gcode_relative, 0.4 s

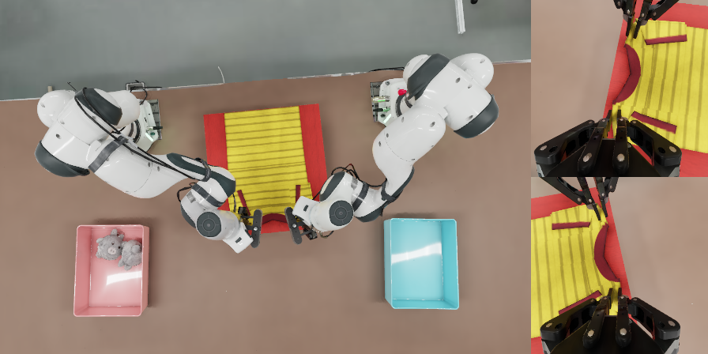R 375 -110 119, 6 25 -97, 98 -18 2, 12. L 374 85 119, 7 -24 -97, -98 -20 -2, 11. Camera 336 -38 1519, -9 1 -100, 8 100 0

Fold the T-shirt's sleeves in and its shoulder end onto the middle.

T1 G91 G1 X-38.5 Y-1.8 Z63.5 A4.1 B-9.3 C2.0 S0.1
T2 G91 G1 X-38.7 Y-0.2 Z64.1 A-3.9 B-9.5 C-1.7 S0.0
